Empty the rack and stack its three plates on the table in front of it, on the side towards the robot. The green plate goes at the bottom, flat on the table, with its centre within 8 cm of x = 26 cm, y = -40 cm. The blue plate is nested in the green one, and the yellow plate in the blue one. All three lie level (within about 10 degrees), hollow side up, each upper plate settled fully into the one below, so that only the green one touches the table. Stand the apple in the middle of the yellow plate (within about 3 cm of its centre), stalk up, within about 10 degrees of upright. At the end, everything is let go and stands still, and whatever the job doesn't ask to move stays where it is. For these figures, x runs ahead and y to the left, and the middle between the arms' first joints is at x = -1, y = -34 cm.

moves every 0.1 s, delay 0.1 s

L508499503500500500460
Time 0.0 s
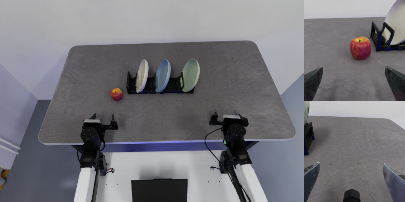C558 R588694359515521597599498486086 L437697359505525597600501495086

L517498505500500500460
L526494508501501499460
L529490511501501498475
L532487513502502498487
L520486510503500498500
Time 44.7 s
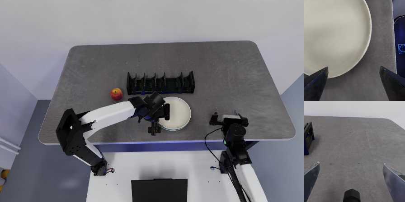C558 R588694359515521597599498486086 L505700349532592521498523403076

L471492513498479495505
L471493514499479495500
L471494515499479495500
L472495515499478494500
L472495515499478494500
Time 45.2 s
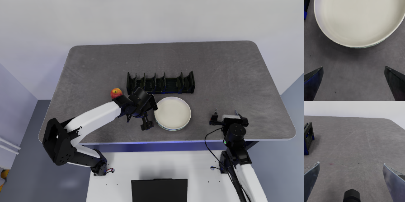C558 R588694359515521597599498486086 L491696356531590532532522408084

L472496515499479494500
L472496516499479494500
L472497516499479494500
L472498516499479494500
L472499516500479494500
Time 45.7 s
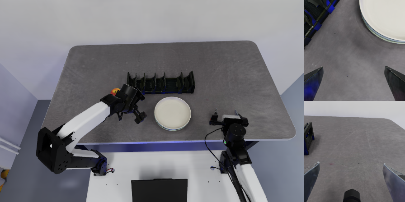C558 R588694359515521597599498486086 L478694364527587542563517424084

L472499517500479494500
L472499517500479494500
L473499518500479494500
L473501517499479494500
L473501518500478493500
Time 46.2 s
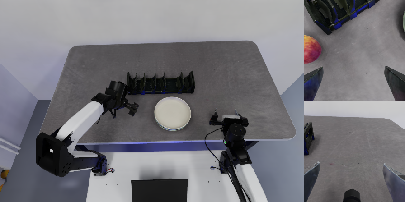C558 R588694359515521597599498486086 L465694372519584550586511450084

L473503518500478493500
L474504519500479494500
L474507520499482495500
L476508520500486496500
L480506519501489496500
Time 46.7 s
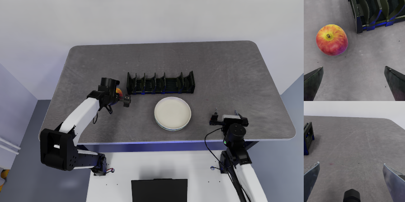C558 R588694359515521597599498486086 L452697381508584554598503480084

L486503514501492497500
L491505511500496498500
L495506510
L496507508
L497505507
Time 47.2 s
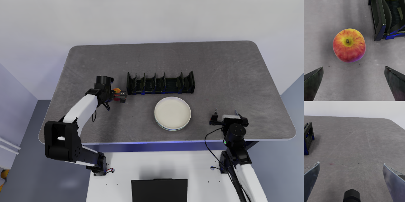C558 R588694359515521597599498486086 L445700387505583555600501490084

L498504506
L498504505
L498504505
L498504505
L500502503
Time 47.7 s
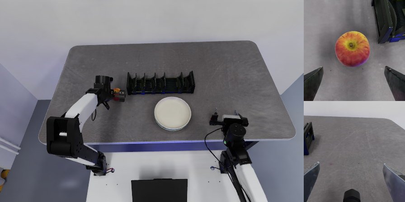C558 R588694359515521597599498486086 L444702390505583555600501490084

hold
hold
hold
hold
hold
hold
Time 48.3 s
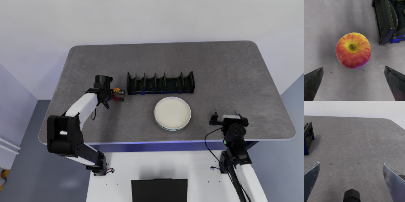C558 R588694359515521597599498486086 L444703390505583556599500490084

hold
hold
L500508505
L501515511
L501520516
L501518517
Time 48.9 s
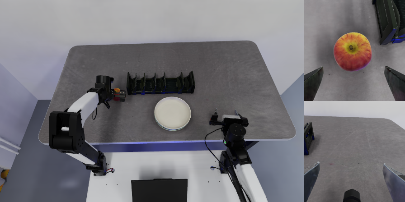C558 R588694359515521597599498486086 L444707392506584554599500489084

L501513514
L502510512
L502509511
L501509510
L501507508
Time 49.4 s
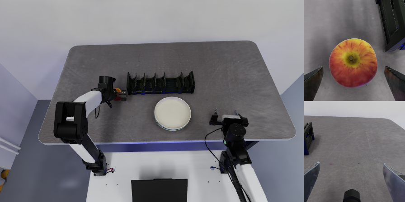C558 R588694359515521597599498486086 L444714398506584555599500489084

L501505506
L501505505
L501505505
L501506506
L501505505
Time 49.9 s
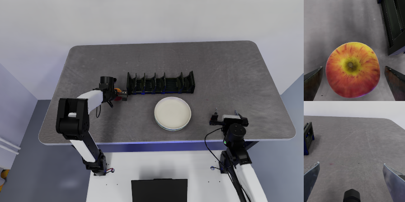C558 R588694359515521597599498486086 L445717400506583555599500489084

L500503503501500499460
L500500502501500499460
L500500501500500500460
L500501500500499500460
L500501500500499500460
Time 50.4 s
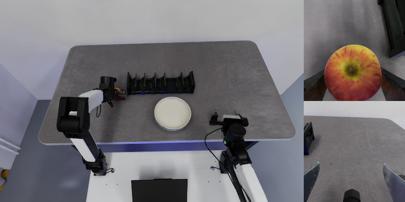C558 R588694359515521597599498486086 L445717401506583555599500489064

L500501500500500500460
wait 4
L502492499
L504484498
L513466494
L520452492
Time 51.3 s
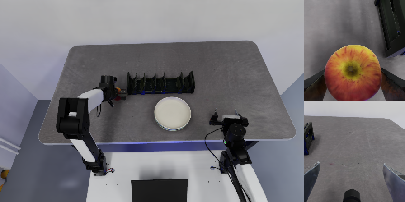C558 R588694359515521597599498486086 L446714400507583555599500489063

L531449486500501500490
L535455481499502500490
L541463477498504501490
L543467476498505501490
L539476478499504501490
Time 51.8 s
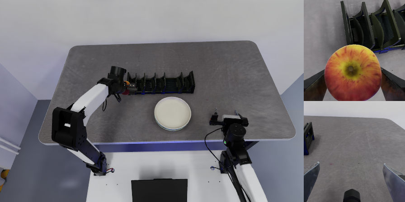C558 R588694359515521597599498486086 L464693394510583555598500482063

L533483481499503500490
L529486484500502501490
L519489490
L520492490500501501490
L525494488500502501490
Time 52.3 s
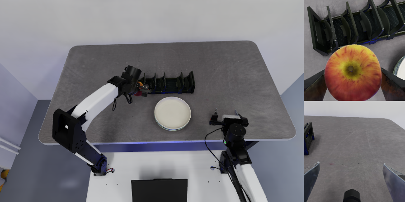C558 R588694359515521597599498486086 L480686387514583554597500475063

L533493485500504500490
L521494490
L520497490500501500490
L526499488501501501490
L534500485501503501490
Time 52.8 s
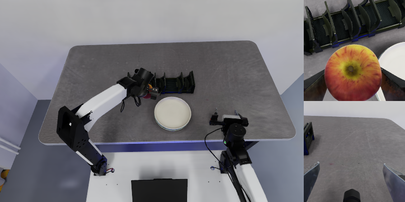C558 R588694359515521597599498486086 L492685381517583553595500470063

L522499491
L520502492501501500490
L524505490501502500490
L533508486501503500490
L523503492
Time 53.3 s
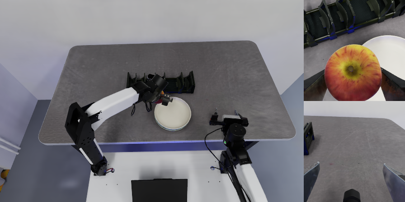C558 R588694359515521597599498486086 L506688375519584551593501464063

L520507494501501500490
L522513493501501500490
L528519489501502500490
L520512493
L513515497
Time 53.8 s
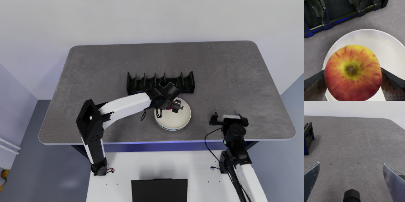C558 R588694359515521597599498486086 L518694370522584550591500460063

L510519498
L510522497
L509518497
L507512500502499499490
L505507500
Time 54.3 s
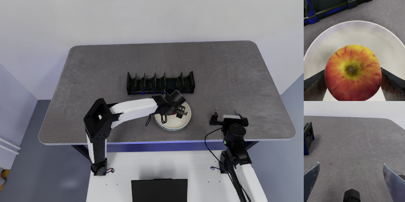C558 R588694359515521597599498486086 L523703368522584550591500460063

L502506501
L501507502
L500508502
L500507501
L500505501
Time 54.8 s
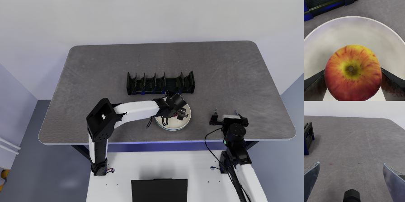C558 R588694359515521597599498486086 L525707367522583550591500460063

L500505502
L500506502
L499503502
L499501502
L499499502
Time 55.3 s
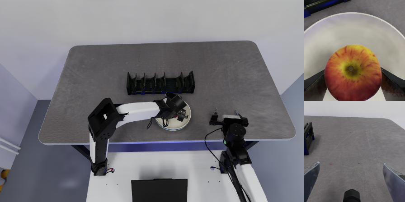C558 R588694359515521597599498486086 L525710367522583550591500460063

L498499502
L498499502
L498499502
hold
hold
hold
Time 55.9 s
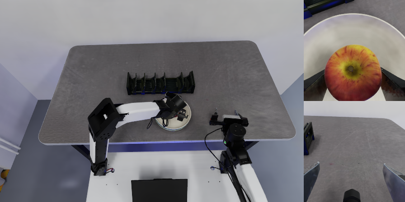C558 R588694359515521597599498486086 L525710368522583551592500460063

hold
L500500500500500500523
L500500500500500500523
L500500500500500500519
hold
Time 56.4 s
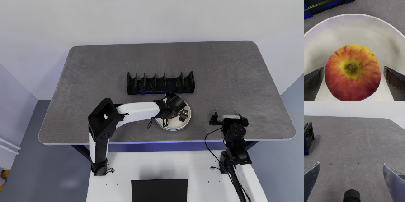C558 R588694359515521597599498486086 L525710368522583551592501460083

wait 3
L499495497
L498490494
L495476488
L492466483
L491457482
